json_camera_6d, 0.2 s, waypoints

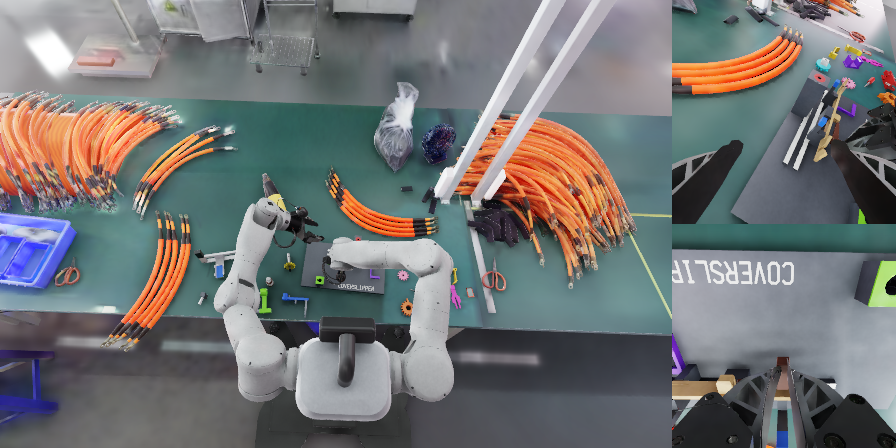R 25 167 1432, 1 24 97, -100 -9 3, 10. L -69 28 1405, 74 25 63, 33 68 -66, 82. Camera 1395, 1 -48 -88
{"right": {"position": [0.025, 0.167, 1.432], "rotation": [-0.096, 0.966, -0.240, -0.995, -0.091, 0.032], "gripper": 0.010}, "left": {"position": [-0.069, 0.028, 1.405], "rotation": [0.588, -0.694, -0.415, 0.335, 0.676, -0.656], "gripper": 0.082}}

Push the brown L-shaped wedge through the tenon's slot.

{"right": {"position": [0.026, 0.166, 1.435], "rotation": [-0.095, 0.965, -0.242, -0.995, -0.090, 0.032], "gripper": 0.000}, "left": {"position": [-0.069, 0.028, 1.406], "rotation": [0.589, -0.694, -0.415, 0.334, 0.676, -0.657], "gripper": 0.082}}
